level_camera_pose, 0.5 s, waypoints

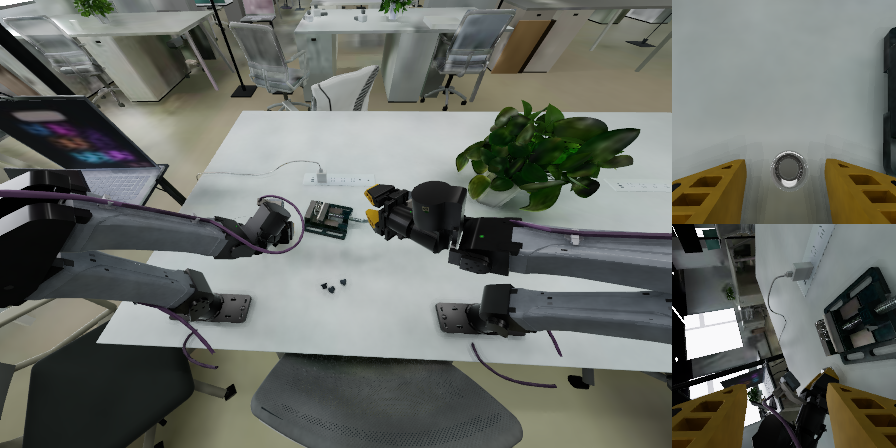R 78 360 300, -56 35 75, 15 93 -32, 46. L -195 527 342, 2 70 71, 100 1 -3, 46. Camera 554, -1 83 55, 100 2 0
R520590325444535575515593468046 L451632336502570571600501497046

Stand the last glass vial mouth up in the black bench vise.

R520590325444535575516593468046 L452632336503570571600500496029
